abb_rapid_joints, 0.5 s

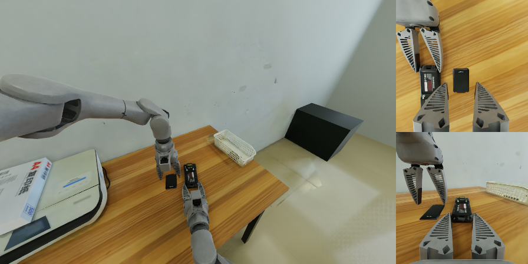R joints -73 3 -33 -92 -8 0 -25, 494 51 16, 94 14 -31, 15 -99 0, 66. L joints -43 32 122 -74 13 -37 -52, 531 166 44, 0 0 -100, -14 99 0, 84. Base. Camera 54 27 666, 81 -1 -58, -1 -100 0
T_ROB_R: MoveAbsJ [-73.4,3.2,-33.2,-91.9,-8.0,-0.3,-25.0], vmax, fine, tool0;
T_ROB_R: g_MoveTo 66.0;
T_ROB_L: MoveAbsJ [-42.8,32.2,122.4,-73.6,13.1,-37.4,-52.2], vmax, fine, tool0;
T_ROB_L: g_MoveTo 84.1;
Set_base [0.0,0.0,0.0];

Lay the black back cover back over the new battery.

T_ROB_R: g_MoveTo 25.4;
T_ROB_L: MoveAbsJ [-41.5,31.3,122.4,-72.3,14.1,-37.6,-51.1], vmax, fine, tool0;
T_ROB_L: g_MoveTo 78.6;
Set_base [0.1,-0.2,0.0];
